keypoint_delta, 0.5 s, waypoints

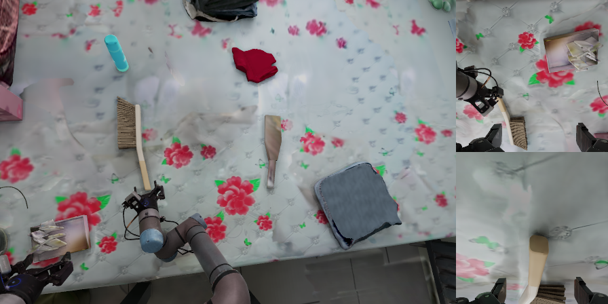R -199 1174 140, -23 64 73, -95 0 -31, 81. L -374 816 -98, -2 88 48, -100 -1 -3, 88. Camera 1242, 13 96 25, 99 -14 0

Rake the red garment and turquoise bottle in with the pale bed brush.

R498541507486500496513500505
